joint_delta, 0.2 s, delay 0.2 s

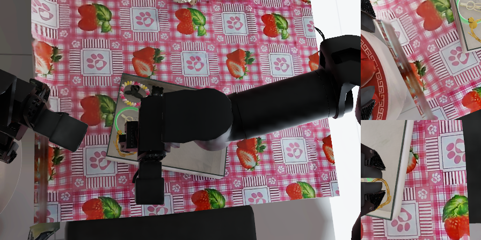R joints -71 -1 116 -89 21 13 64, 269 110 56, 0 0 -100, 7 100 0, 6. L joints -71 77 -107 -120 -15 22 -57, 312 336 104, 0 0 -100, -89 45 0, 82. Camera 154 212 858, 21 -25 -95, -8 -97 23

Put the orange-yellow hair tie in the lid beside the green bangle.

R577502446558579458532494 L500500500500500500500499
